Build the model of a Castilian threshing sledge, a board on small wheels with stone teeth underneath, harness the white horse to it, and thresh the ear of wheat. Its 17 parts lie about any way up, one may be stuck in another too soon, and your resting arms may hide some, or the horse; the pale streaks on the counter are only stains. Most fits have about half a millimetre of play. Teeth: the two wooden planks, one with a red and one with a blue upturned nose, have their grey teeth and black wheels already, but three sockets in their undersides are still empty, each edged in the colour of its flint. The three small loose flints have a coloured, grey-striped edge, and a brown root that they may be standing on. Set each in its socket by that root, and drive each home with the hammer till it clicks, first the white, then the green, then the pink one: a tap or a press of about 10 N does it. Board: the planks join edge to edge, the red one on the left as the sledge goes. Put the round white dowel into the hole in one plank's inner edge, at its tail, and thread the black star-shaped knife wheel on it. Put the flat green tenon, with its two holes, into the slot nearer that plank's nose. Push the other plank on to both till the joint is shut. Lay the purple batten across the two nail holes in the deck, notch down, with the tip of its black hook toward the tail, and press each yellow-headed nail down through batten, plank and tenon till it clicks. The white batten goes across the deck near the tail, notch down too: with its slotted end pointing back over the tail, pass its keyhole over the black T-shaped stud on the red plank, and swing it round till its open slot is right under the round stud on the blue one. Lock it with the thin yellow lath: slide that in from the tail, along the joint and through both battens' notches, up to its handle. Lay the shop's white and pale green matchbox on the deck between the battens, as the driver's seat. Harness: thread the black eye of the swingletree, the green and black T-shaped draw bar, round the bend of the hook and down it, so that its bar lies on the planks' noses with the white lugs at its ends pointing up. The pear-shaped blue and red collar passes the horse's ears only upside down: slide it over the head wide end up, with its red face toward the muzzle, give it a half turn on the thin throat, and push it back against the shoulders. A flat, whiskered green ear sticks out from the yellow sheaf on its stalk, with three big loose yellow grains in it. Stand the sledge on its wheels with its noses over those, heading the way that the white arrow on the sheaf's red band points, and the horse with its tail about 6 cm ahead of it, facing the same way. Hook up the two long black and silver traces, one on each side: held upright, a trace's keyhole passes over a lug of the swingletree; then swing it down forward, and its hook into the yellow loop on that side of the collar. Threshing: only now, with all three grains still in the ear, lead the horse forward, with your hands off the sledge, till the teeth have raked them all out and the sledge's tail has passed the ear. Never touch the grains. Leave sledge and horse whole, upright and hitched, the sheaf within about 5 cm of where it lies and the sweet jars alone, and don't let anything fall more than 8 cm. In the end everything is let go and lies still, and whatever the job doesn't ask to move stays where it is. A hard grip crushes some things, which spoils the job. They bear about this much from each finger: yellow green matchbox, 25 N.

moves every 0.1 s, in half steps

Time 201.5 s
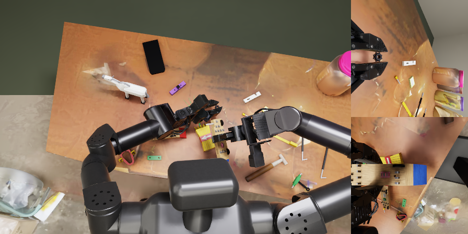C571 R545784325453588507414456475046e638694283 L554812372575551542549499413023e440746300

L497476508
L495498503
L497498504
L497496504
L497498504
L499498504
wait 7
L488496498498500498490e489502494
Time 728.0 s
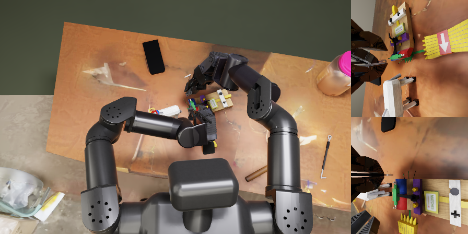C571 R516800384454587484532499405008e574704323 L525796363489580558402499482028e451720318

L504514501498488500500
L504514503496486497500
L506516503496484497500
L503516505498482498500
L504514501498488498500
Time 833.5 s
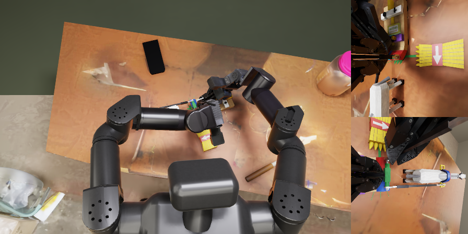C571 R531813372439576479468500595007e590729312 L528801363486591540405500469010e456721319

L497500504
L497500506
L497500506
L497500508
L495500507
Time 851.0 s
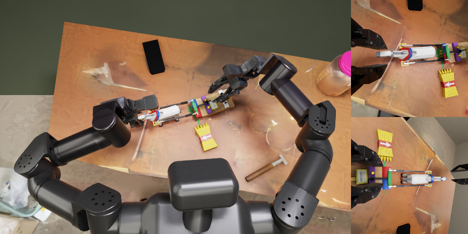C571 R542789372439576479467500595039e609716309 L466784348520596517523512403035e399724284

L488496510492492497500
L491498509494494497500
L489498506492494497500
L487500508493492495500
L487500508493492495500
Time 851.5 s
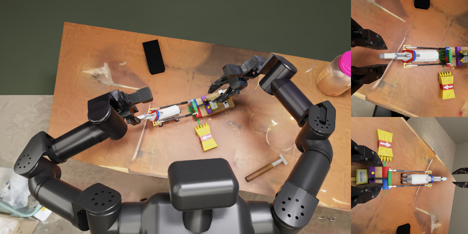C571 R542789372439576479467500595039e609716309 L463784349522597511530504405035e399724284

L487502506490494496500
L489502504492494497500
L495498505
L499496504
hold
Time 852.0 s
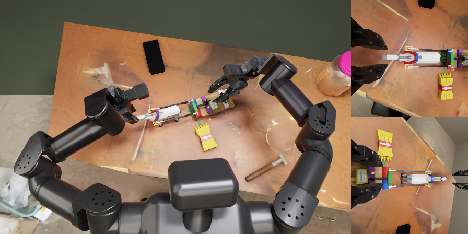C571 R542789372439576479467500595039e609716309 L461784349524597508533500406035e399724285

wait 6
L508518503500502500508
L514534504500502500508
L512530500500500500506
L510528498
L510528502
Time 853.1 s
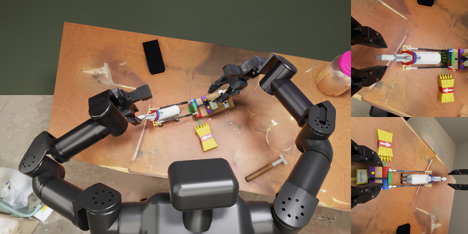C571 R542789372439576479467500595039e609716309 L463790351524597509533500406042e401727285

L510528500
L508522499
L504520499
L502518498
L502516498
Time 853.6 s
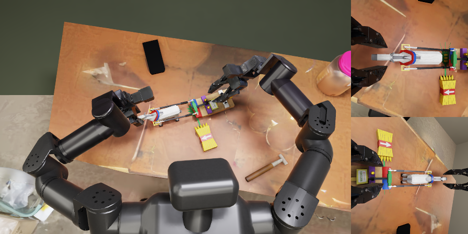C571 R542789372439576479467500595039e609716309 L465794351524597508533500406042e402730285

L502516498
L502518498
L502516498
L500510498498502500460
L500506498500502500460
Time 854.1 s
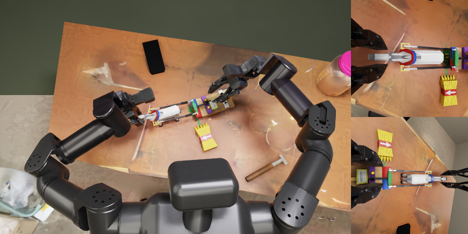C571 R542789372439576479467500595039e609716309 L465797351524597508532500405024e403731285

L498504500500500500467
L500502498500500500485
L500502498500500500485
L498502500500500500485
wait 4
L496502497
L494502497
L491502495
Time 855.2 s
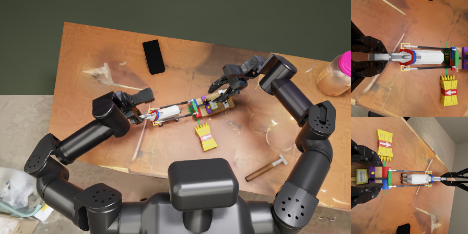C571 R542789372439576479467500595039e609716309 L465797351525597508532500405015e403731284

L489500494
L489500494
L491502495
L479502491
L468500487
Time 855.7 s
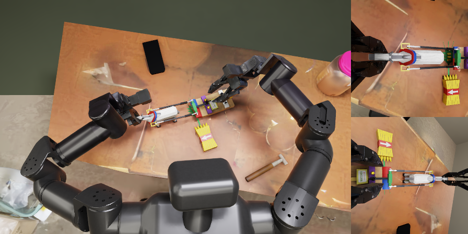C571 R542789372439576479467500595039e609716309 L462797349525597508532500405015e400730281

L460500486
L460500486
L460502486
L460502486
L460500486
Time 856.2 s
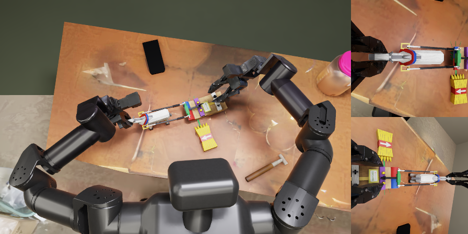C571 R542789372439576479467500595039e609716309 L453797346525596508532499405015e395726274

L460500486
L460500486
L458500485
L460500486
L460500486
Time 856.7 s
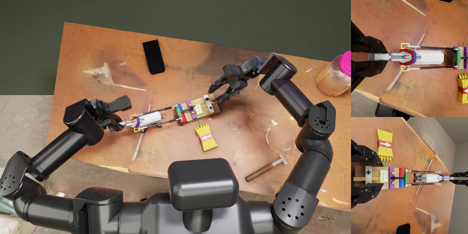C571 R542789372439576479467500595039e609716309 L444797343525596508532499405015e390721268

L460500486
L458500485
L457500487
L457500487
L457500487e484454483
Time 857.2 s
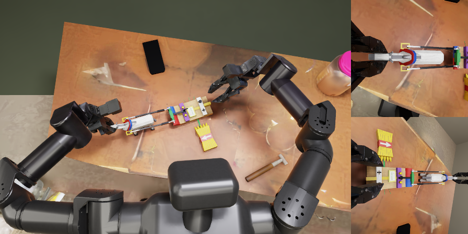C571 R542789372439576479467500595039e609716309 L435797340526596508532499405015e386713262

L456500485e486452484
L453500487
L455500487
L458500485
L456500485
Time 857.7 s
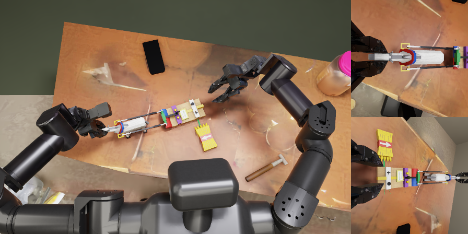C571 R542789372439576479467500595039e609716309 L426797336525596508532499405015e384703258

L455500487
L456500485
L458500485
L456500485
L458500485
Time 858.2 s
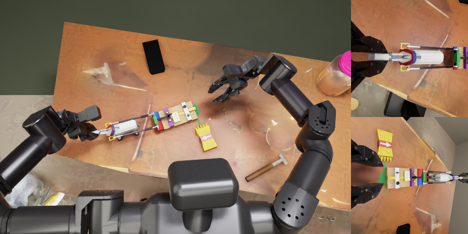C571 R542789372439576479467500595039e609716309 L417797333525596508532500405015e383694255

L458502485
L473502490
L475500490
L473500490
L471502489
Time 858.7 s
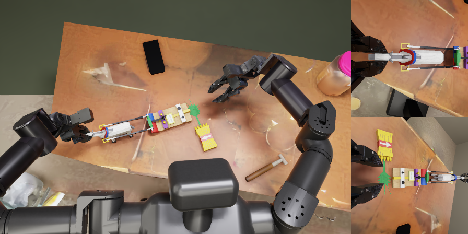C571 R542789372439576479467500595039e609716309 L411797331525596508532500405015e383689254

L481502493
L485500494
L483500493
L485502494
L485502494
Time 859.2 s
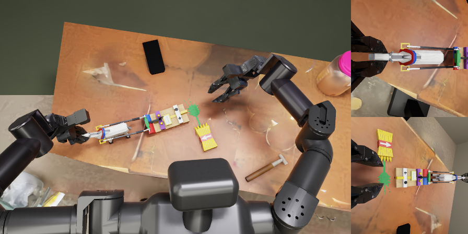C571 R542789372439576479467500595039e609716309 L408797330525596508532500405015e383687254

L483502493
L483500493
L488500496
L492502497
L496502497
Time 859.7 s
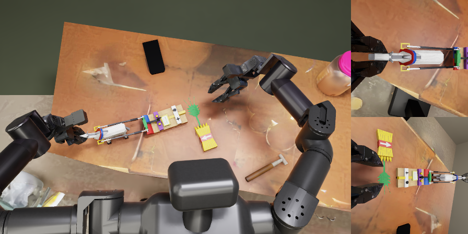C571 R542789372439576479467500595039e609716309 L406797329525597508532500405015e383686253

L496502497
L496500497
L496500497
L496502497
L496502497
L496502497
L496502497
L496502497
L496502497
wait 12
L500500500500500500529
L500500500500500500529
L504498503500502500525
L505496505502502498511
L507496505
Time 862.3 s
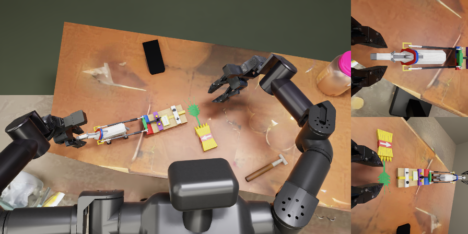C571 R542789372439576479467500595039e609716309 L405798329524597508532500405042e383686253

L506496503
L505496505
L505496505
L505496505
L505496505
L504482503
L500468502
L496462501
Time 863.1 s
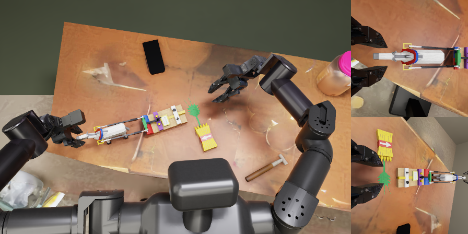C571 R542789372439576479467500595039e609716309 L404794328524597508532499405042e383682252

L498462502
L496442501
L494422501
L487412504
L489410504
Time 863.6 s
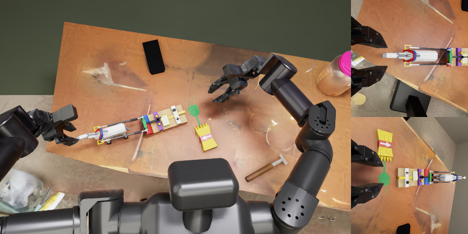C571 R542789372439576479467500595039e609716309 L402779327525597507532498405042e385673249

L495444505
L501478506
L508496503
L506496503
L506496503
L506496503
L506496503
L506498503e496510497
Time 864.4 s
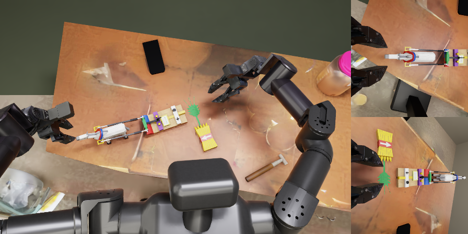C571 R542789372439576479467500595039e609716309 L401774327524597508532500405042e386669247

L504498503e496510497
L504500503
hold
hold
hold
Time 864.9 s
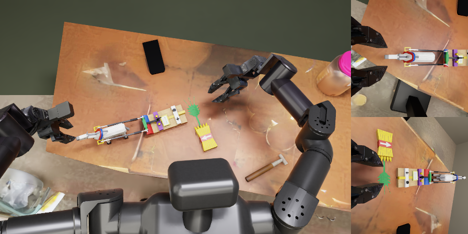C571 R542789372439576479467500595039e609716309 L401774328525597508532500405042e386670246

hold
hold
hold
hold
hold
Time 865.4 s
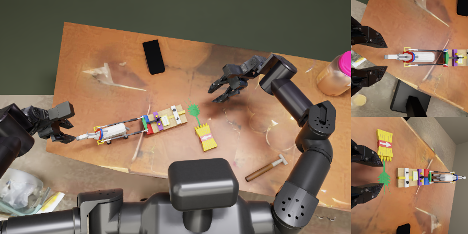C571 R542789372439576479467500595039e609716309 L401774328525597508532500405042e386670246

hold
hold
hold
hold
hold
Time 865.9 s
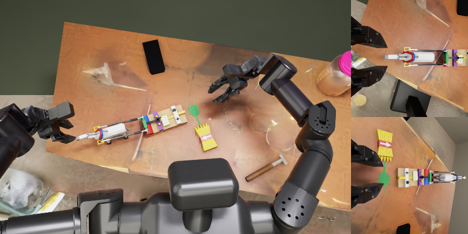C571 R542789372439576479467500595039e609716309 L401774328525597508532500405042e386670246

done
